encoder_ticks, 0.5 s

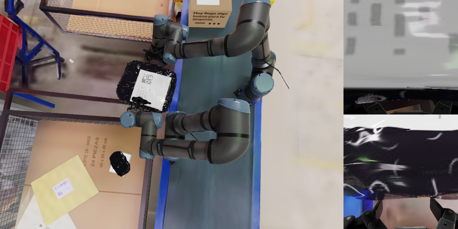R joints -51 -120 -96 -54 123 -91, 479 97 472, -35 43 -83, 78 63 -1, 88. L joints -40 -61 -151 -62 70 101, 304 318 469, 21 -27 -94, -78 -63 1, 87. Camera 14 310 1662, 14 -10 -99, -59 -81 0
1464,678,950,1437,3451,1018,88,1590,1360,327,1339,2847,3198,87

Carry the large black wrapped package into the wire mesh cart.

1491,636,1015,1420,3463,1030,88,1650,1324,344,1342,2848,3244,87
